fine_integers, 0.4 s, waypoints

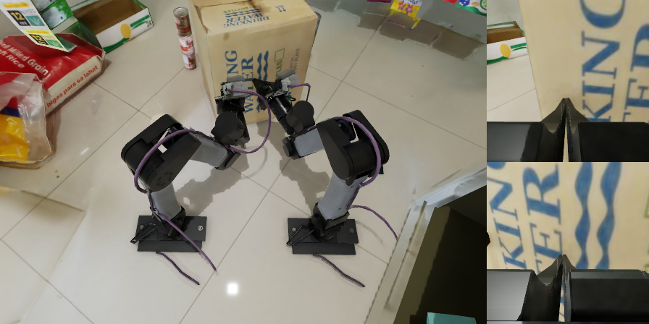R 402 -18 222, 77 56 30, 60 -80 -2, 0. L 374 79 232, 94 25 22, 26 -96 -3, 0. Camera -199 28 856, 45 -1 -89, 1 -100 2
40237,-1774,22199,-15276,-4766,-20690,0,37422,7932,23176,-18204,-2105,-22678,0

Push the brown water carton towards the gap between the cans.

42385,-1444,25299,-14968,-3705,-22308,0,40384,9600,26142,-17352,-1898,-24462,0
